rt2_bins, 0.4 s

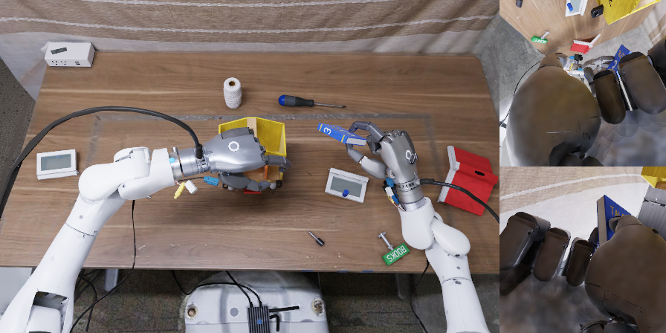R 550 -207 263, 52 84 -14, -68 31 -67, 14, tips -33 -153 229, -29 -173 229, -14 -149 134, 6 -152 126, 27 -156 120. L 444 -29 278, 5 -55 -83, 55 -68 48, 32, tips -42 146 232, -42 184 232, -9 137 133, 10 139 129, 36 142 125. Camera 108 25 1037, 43 -1 -90, -1 -100 0

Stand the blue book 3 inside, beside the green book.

0 108 150 147 134 127 137 255 128 128 128 128 128 128 128 128 128 128 128 128 128 128 128 126 123 141 113 158 133 161 128 128 128 128 128 128 128 128 128 128 128 128 128 128 128
